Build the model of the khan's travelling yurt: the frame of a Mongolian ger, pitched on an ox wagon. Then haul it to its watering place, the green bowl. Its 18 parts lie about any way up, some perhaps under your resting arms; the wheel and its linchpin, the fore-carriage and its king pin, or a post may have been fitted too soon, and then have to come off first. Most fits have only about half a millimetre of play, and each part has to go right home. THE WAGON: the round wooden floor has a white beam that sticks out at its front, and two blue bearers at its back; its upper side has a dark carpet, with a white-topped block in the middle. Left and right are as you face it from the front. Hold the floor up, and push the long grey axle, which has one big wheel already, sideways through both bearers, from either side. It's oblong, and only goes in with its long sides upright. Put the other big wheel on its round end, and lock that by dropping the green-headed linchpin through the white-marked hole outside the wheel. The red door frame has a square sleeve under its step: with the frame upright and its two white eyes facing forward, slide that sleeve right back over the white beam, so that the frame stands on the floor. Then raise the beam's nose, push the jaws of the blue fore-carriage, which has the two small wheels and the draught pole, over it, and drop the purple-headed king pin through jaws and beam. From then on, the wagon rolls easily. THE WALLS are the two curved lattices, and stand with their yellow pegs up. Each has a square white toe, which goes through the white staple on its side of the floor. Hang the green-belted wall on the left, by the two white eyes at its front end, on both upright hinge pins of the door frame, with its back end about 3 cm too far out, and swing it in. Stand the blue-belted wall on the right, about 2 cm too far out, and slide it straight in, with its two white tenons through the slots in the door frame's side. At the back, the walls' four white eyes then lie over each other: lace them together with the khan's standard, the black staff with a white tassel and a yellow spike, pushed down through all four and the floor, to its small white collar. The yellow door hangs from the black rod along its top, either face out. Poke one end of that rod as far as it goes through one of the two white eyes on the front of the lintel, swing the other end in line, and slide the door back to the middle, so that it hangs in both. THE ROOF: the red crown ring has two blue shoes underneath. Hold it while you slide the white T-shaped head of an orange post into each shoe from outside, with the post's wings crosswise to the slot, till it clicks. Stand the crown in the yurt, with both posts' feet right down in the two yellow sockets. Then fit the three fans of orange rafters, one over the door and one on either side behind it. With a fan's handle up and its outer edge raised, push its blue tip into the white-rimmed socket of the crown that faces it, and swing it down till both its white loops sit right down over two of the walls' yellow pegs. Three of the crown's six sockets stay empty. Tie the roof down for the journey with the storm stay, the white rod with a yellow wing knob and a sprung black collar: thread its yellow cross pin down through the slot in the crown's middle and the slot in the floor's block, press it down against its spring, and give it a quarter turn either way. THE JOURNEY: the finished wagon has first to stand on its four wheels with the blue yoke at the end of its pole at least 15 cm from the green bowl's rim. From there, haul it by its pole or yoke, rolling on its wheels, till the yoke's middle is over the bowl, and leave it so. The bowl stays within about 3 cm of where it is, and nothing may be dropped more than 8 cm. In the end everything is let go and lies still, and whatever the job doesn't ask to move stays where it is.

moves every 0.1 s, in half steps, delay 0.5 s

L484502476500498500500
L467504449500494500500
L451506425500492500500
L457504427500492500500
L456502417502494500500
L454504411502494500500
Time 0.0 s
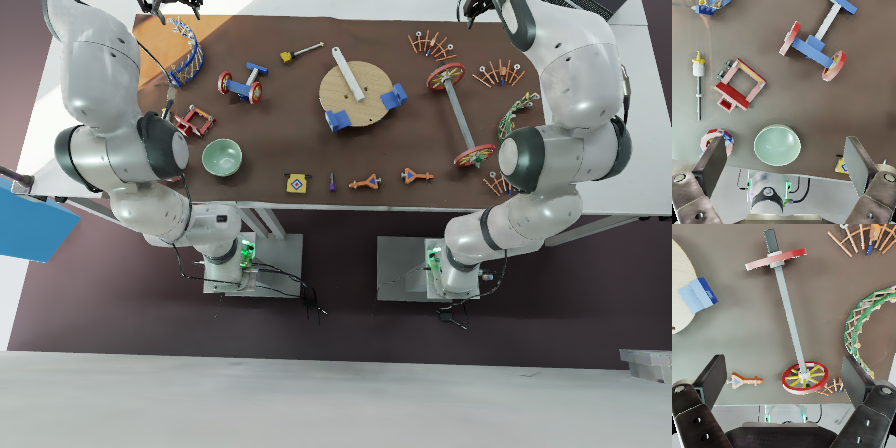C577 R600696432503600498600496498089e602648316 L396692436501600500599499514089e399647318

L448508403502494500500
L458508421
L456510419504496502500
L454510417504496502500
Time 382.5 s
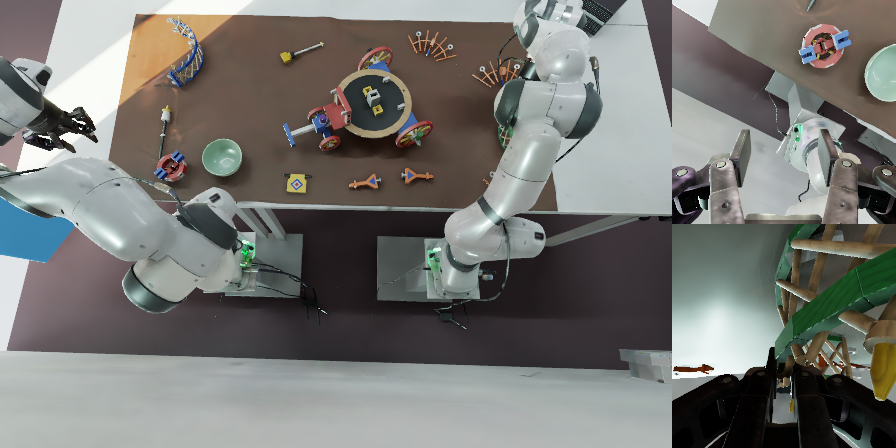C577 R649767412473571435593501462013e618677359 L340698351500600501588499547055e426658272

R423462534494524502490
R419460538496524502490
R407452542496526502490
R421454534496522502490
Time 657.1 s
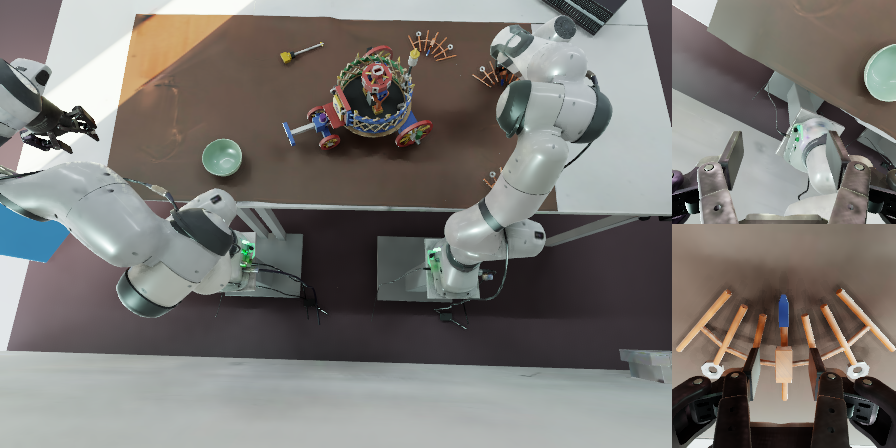C577 R656782467499594534400501495042e614667351 L340698351501600501588499547066e423658270

R498496496
R498496496
R498496496
R498496496
R498498496500500502460
R498498496500500502460
R498498496500500502461
R498498494500500500477
R498498494500500500488
R498498494500500500488
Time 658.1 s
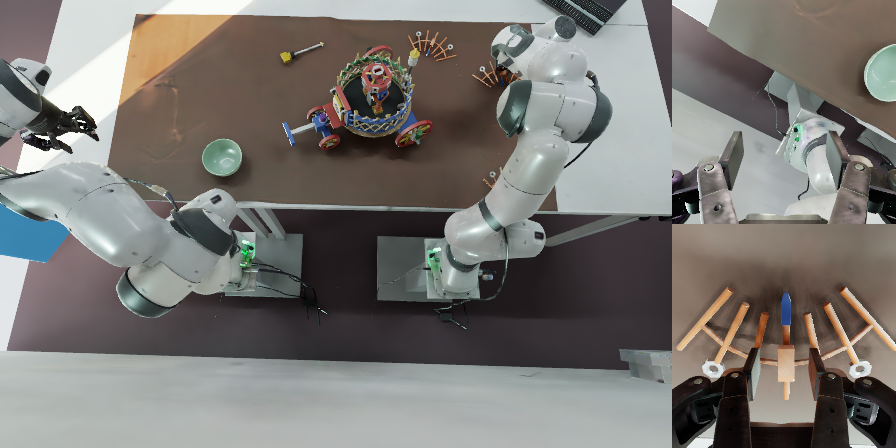C577 R656782467499594534400501495032e614668351 L340698351501600501588499547066e423658270

R498500494500500500488
R498500494
R498500494
R498500496
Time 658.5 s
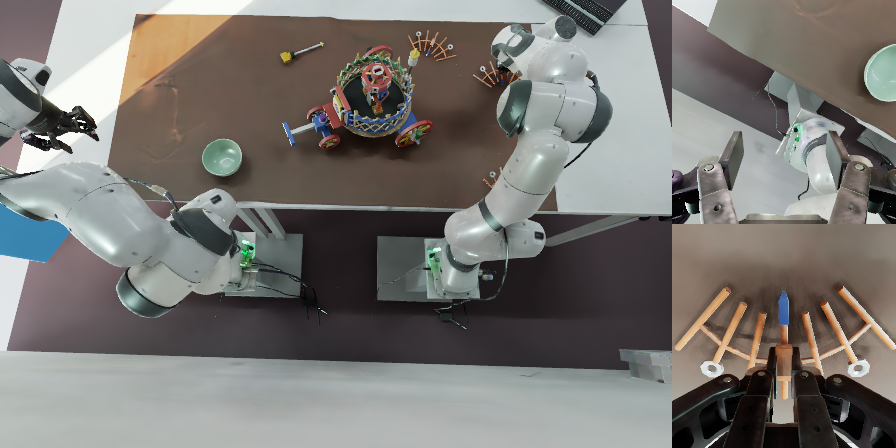C577 R656782467499594534400501495013e614667351 L340698351501600501588499547066e423658270

hold
hold
hold
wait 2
R498466498500494498490
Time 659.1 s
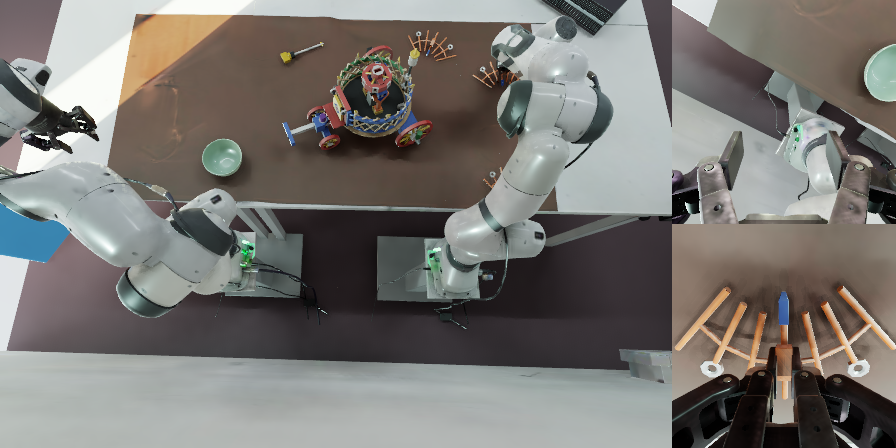C577 R656782467499594534400501495013e614667350 L340698351501600501588499547066e423658270

R492430496500488498490
R482412488498478496490
R472408477496468494490
R465422465494458490490
R461440459492452486490
R457454455492450486490
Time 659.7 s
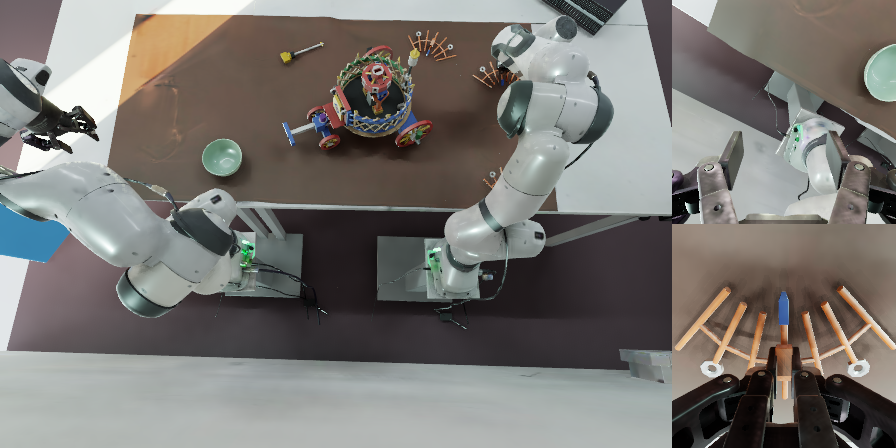C577 R655779467499594535400501493013e614665348 L340698351501600501588499547066e423658270

R455460457492448486490
R457462457494448484490
R459460457494448484490
R461460457494448484490
